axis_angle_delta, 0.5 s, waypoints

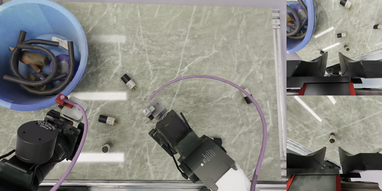R 236 -84 101, 17 18 -97, 72 -69 0, 47. L 253 208 193, 45 -14 -88, -39 -92 -5, 42. Camera 307 29 701, 10 -3 -99, 2 -100 3

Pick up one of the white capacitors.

right position: -0.1 0.1 -0.1; rotation: -0.29 0.61 0.74 0.3; gripper: 4.8
left position: -1.6 -0.6 -1.3; rotation: -0.11 0.99 -0.12 4.7; gripper: 4.2
